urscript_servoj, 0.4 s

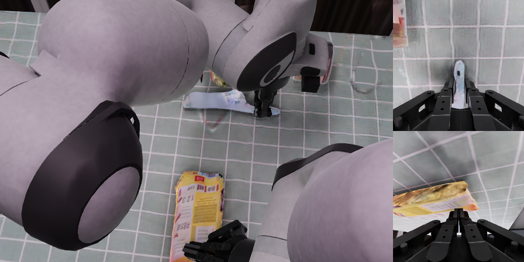R joints 25 8 0 -163 128 137 -37, 300 -12 43, 25 71 -66, -95 31 -2, 1. L joints -23 46 -8 -91 9 135 8, 596 -97 24, -2 2 -100, -100 -3 2, 15. Camera 86 -44 890, 45 6 -89, 13 -99 0
servoj([0.4407, 0.1398, -0.0018, -2.8425, 2.2294, 2.3911, -0.6463]) # right
rq_move(251) # right
servoj([-0.4100, 0.8016, -0.1440, -1.5865, 0.1522, 2.3565, 0.1414]) # left
rq_move(211) # left

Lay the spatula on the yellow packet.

servoj([0.4471, 0.1126, 0.0057, -2.8926, 2.2034, 2.4091, -0.6297]) # right
rq_move(255) # right
servoj([-0.4426, 0.5310, -0.1242, -1.9277, 0.0938, 2.4495, -0.1826]) # left
rq_move(255) # left
